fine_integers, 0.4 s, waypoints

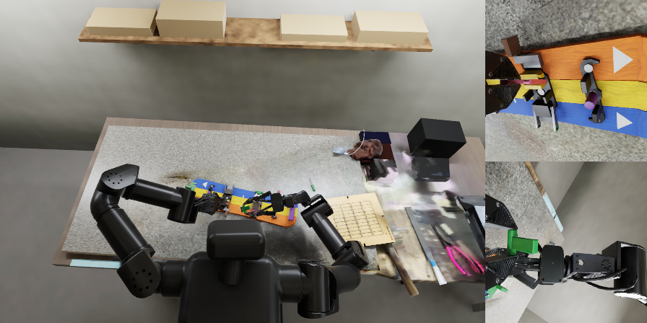R 349 -30 160, -18 97 -16, 87 24 44, 32. L 409 75 72, 41 -41 -82, 85 -15 50, 6. Camera -151 -37 1344, 53 2 -85, 5 -100 0
34921,-2974,15972,-8647,-17370,-13122,3239,40869,7528,7248,20115,15386,1070,561

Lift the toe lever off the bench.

34923,-2972,15993,-8660,-17352,-13117,0,40763,7653,7230,20117,15419,1043,2744
